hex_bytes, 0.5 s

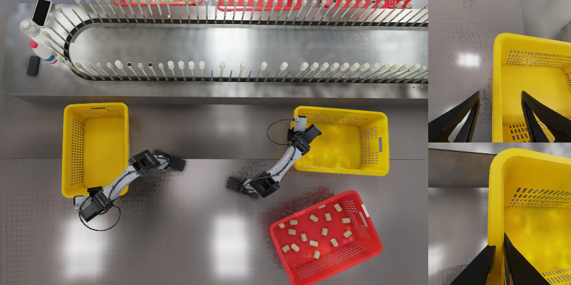R 462 1331 241, 16 85 51, 99 -15 -7, 9. L -595 1332 -108, -66 74 12, -3 -19 98, 68. Camera 1532, 2 99 13, 100 -2 0

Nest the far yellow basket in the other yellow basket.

80A6907EE8847B2860FFF8008008008008008004FC
